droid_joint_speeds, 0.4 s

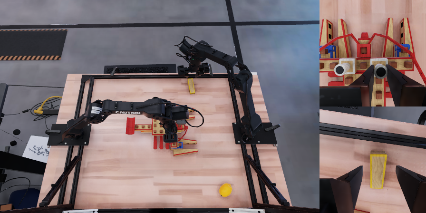R joints -50 129 110 -70 -1 32, 334 -181 72, 0 0 -100, 13 -99 0, 48. L joints 0 131 126 -66 1 0, -9 -57 142, -1 -34 -94, -100 1 0, 18. Camera -301 15 1024, 42 0 -91, -1 -100 0

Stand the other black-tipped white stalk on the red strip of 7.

[0.00, 0.00, 0.00, 0.00, 0.00, 0.00, 0.39, 0.00, -0.02, -0.10, 0.08, 0.00, 0.00, 1.00]
